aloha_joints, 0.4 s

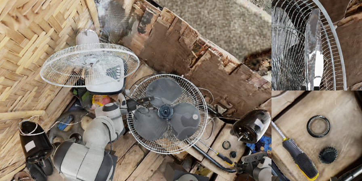R joints 14 -74 -69 -161 -62 104 -32, 228 -537 187, 11 6 -99, 47 -88 0, 62. L joints -21 12 11 -151 -125 113 74, 482 47 163, 49 -83 -24, 12 -21 97, 10. Camera 330 120 1469, 14 3 -99, 22 -98 0
[-0.360, 0.207, 0.191, -2.631, -2.187, 1.979, 1.296, 0.12, 0.248, -1.287, -1.211, -2.819, -1.083, 1.823, -0.558, 0.70]

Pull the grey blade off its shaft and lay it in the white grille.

[-0.370, 0.212, 0.194, -2.626, -2.184, 1.979, 1.295, 0.00, 0.248, -1.287, -1.211, -2.819, -1.083, 1.823, -0.558, 0.70]
